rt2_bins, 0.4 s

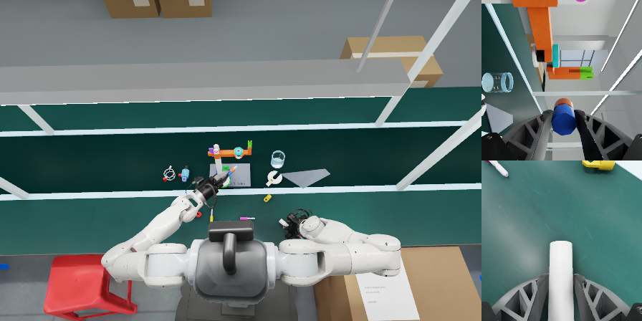R 258 -258 15, 36 39 -85, 73 -68 -1, 25. L 435 26 266, 67 -74 3, -2 2 100, 22. Camera -152 -30 1395, 50 0 -86, -2 -100 -1

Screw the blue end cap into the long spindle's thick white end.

0 128 129 129 129 128 128 255 128 128 128 128 128 128 255
